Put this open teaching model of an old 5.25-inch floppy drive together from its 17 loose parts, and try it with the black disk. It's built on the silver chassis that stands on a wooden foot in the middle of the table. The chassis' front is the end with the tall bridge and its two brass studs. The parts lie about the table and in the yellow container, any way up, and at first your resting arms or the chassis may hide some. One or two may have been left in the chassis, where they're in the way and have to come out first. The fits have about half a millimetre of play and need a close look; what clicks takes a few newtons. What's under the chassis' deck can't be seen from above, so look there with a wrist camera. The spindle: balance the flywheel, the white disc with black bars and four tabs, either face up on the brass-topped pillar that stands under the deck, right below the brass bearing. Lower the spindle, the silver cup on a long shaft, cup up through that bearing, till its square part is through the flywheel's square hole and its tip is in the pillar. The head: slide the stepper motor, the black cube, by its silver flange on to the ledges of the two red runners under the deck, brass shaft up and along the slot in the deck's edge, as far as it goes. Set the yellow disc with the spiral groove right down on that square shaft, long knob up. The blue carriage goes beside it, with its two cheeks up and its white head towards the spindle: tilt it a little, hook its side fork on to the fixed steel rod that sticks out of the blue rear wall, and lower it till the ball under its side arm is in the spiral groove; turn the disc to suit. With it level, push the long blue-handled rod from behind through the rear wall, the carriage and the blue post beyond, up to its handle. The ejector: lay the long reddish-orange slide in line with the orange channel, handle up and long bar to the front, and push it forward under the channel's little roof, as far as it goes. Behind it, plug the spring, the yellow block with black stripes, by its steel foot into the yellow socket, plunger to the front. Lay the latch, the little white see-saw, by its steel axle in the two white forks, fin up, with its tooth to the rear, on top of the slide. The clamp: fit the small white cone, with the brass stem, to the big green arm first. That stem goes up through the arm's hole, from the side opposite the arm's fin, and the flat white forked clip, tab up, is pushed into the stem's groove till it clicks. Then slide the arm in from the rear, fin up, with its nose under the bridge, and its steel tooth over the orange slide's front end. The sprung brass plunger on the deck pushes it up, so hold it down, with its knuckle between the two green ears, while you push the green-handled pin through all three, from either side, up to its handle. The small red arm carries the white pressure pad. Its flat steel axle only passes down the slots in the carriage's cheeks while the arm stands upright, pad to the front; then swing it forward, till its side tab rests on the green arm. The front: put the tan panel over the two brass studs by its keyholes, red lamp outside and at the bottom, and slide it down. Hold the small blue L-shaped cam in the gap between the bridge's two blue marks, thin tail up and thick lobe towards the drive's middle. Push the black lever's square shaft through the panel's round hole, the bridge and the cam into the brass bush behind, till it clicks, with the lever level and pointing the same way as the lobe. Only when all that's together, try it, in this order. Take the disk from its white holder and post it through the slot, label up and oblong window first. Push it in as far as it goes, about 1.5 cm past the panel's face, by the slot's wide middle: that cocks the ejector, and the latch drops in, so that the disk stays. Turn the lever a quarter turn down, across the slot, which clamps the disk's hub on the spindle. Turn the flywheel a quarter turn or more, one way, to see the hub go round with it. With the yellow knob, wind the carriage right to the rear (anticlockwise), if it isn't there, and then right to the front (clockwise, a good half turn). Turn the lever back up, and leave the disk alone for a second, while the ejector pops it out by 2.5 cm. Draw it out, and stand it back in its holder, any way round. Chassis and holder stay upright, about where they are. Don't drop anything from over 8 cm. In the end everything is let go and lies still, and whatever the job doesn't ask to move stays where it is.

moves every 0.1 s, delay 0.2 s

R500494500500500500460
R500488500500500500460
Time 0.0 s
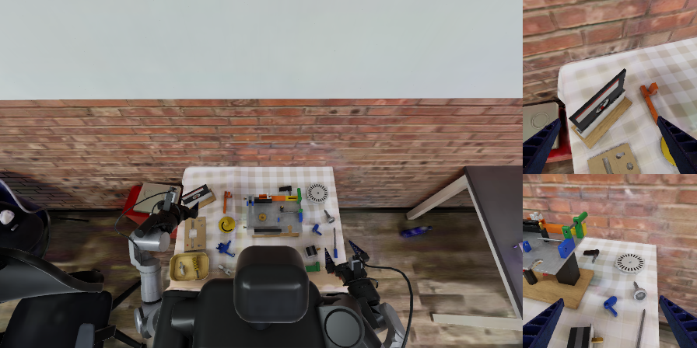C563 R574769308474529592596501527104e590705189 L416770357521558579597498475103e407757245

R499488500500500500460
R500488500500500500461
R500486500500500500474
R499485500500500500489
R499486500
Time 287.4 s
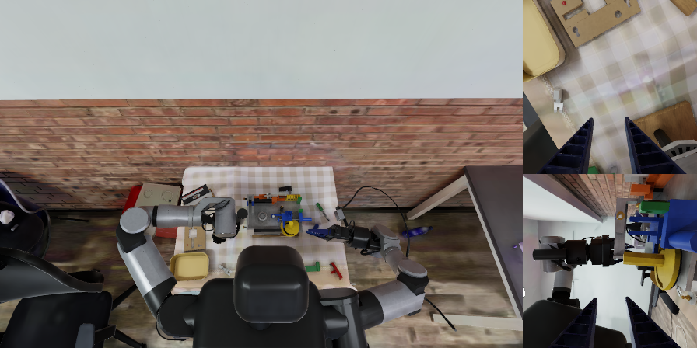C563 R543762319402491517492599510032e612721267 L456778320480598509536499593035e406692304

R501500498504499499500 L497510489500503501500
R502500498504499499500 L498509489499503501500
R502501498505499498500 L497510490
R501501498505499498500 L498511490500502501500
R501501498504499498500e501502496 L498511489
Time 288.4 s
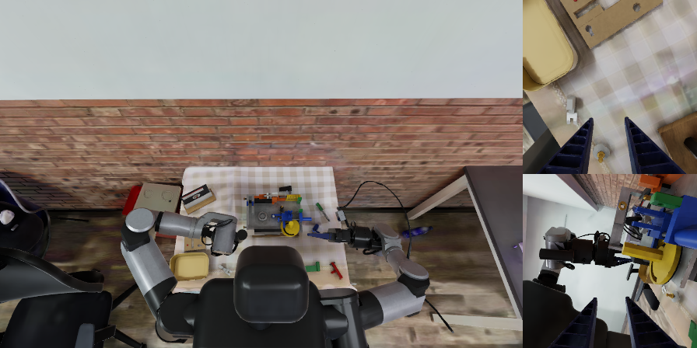C563 R544764317401494512497596527032e612721266 L453789311477597511542500591035e406698304

R501501497504499498500 L499511490
R501502497504499498500 L499511489499502501500
R502502497504499498500 L499511489499502501500
R502502497504499498500 L499512490
R502502497505499498500 L499512489500502501500
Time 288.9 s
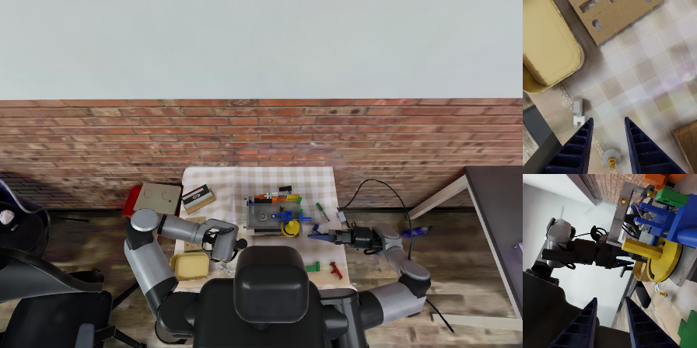C563 R545765315400496509500594534032e613721266 L453794306476596512544500590035e407702305

R501501497505499499500 L499511489
R501501496504499499500 L499511489499502500500
R501502496504499498500 L499511490499502500500
R501502497504499498500 L500511490500502500500
R501502497504499498500 L500511490
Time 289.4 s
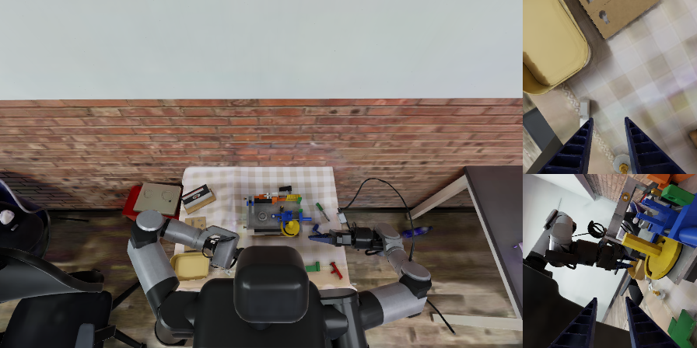C563 R545766313400498507502591541032e613720265 L452800301476596512547500588035e408707305

R501502497504499498500 L500512489499502501500
R502502497504499498500 L500512490
R501502497505499498500 L499512491500502500500e500515497
R501502497505499498500 L499512491e499515496
R501502497504498498500 L500512488
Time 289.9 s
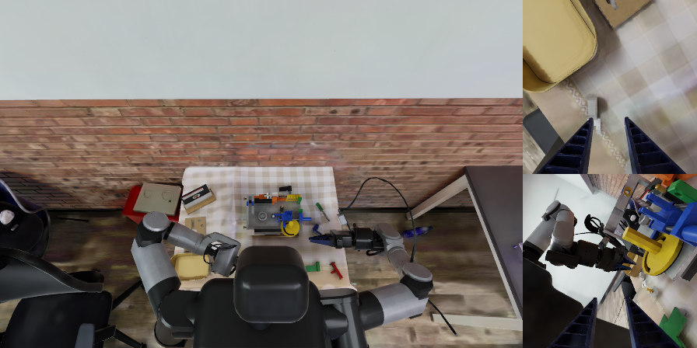C563 R546767312400501505504587549032e614719265 L452806297476596514549500587035e409712304

R502502497504499498500 L500511490499502501500
R502505495509498497500 L499506495
R503509491513496495500
R502506493510497496500
R502506494509498496500
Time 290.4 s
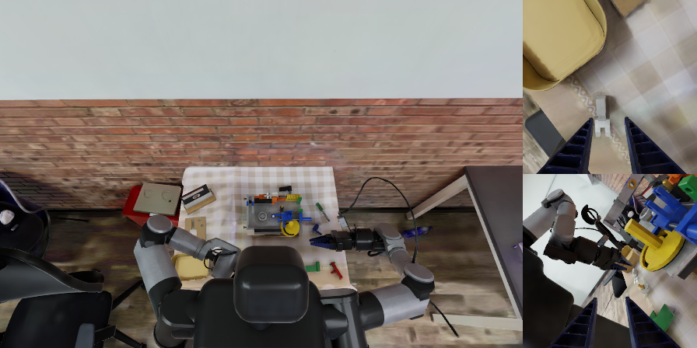C563 R546770309400506501505579561032e614718264 L453810293476596513551501586035e410716303

R503510491512497495500
R503508492510498495500
R502508493510498496500e503491499
R502510492512497495500
R502511492510497495500
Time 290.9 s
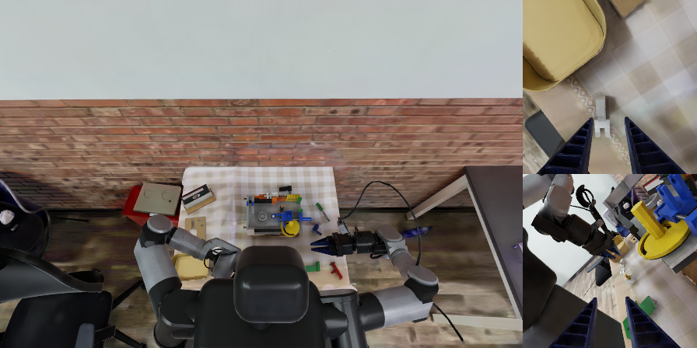C563 R548774306401513499508564576032e616716262 L453810294476596513551501586035e410717303

R502510492510497496500
R502511492510497496500 Le497503497
R502511492511497496500 Le497503497
R502507495506498497500
R502507496505499497500
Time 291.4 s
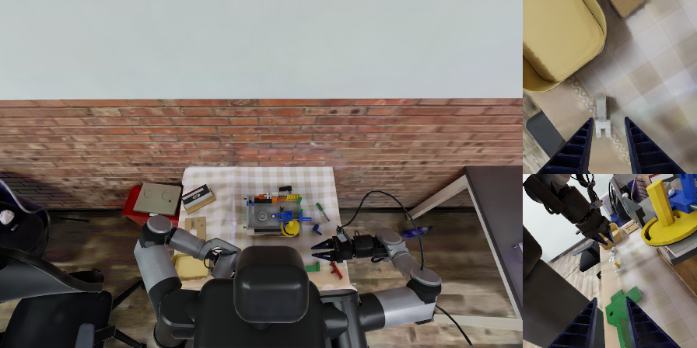C563 R549780302402521497507546588032e617714260 L452810293476596513551501586035e410717303

R502510495509498496500
R502512492510497496500
R502509494507498497500
R502509495506498497500
R502511495508498497500
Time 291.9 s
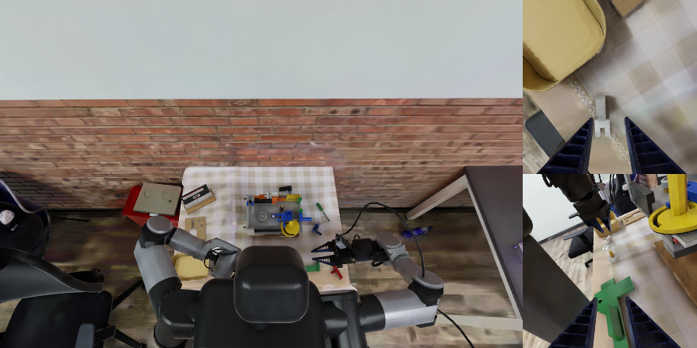C563 R549785299404527497506534594032e617713258 L453810293476596513551501586035e409717303

R502512494509498497500
R501511494508498497500
R501511494507498497500
R501512494508498497500
R501513494508498497500
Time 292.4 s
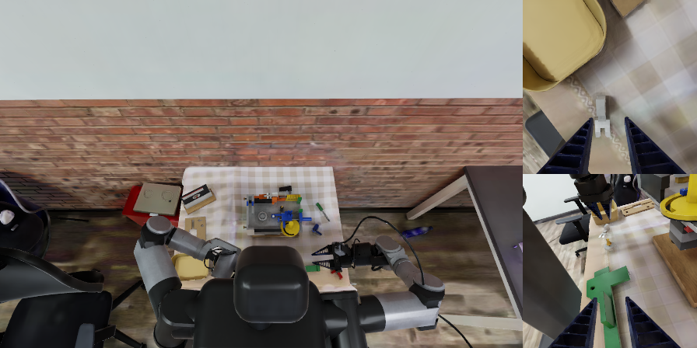C563 R551791296406533498504519598032e618714256 L453810293476596513551501586035e409717303

R501513494508498497500
R500508496505499498500
R500508496504499498500
R500510496506498498500
R500511495506498498500
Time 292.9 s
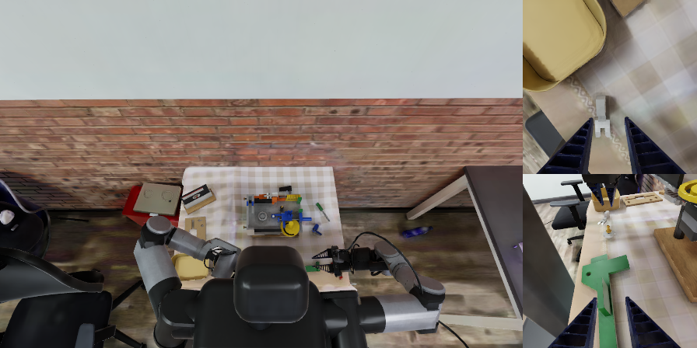C563 R551797294407538499502506600032e618714254 L453810293476596513551501586035e409717303

R501510497506499498500
R501509497505499498500
R501509497504499498500
R500505498
R501505498502500499500
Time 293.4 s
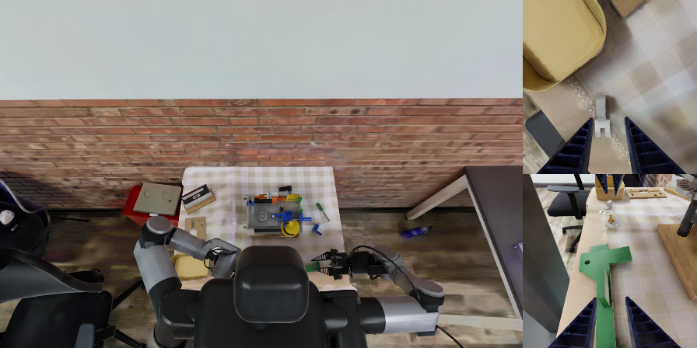C563 R552802292409541501499495600032e617716252 L453810293476596513551501586035e409717303

R501506498503499499500
R500506498503499499500
R501506499503500498500
R501505498
R500504498502499499500
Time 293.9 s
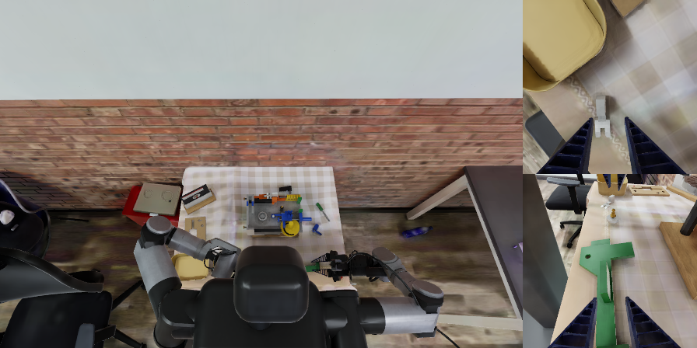C563 R552805291410543502498491600032e617717251 L453810293476596513551501586035e409717303

R500505499503499499500
R501505499
R502505498502500499500
R501505498503499499500
R500505498503499499500
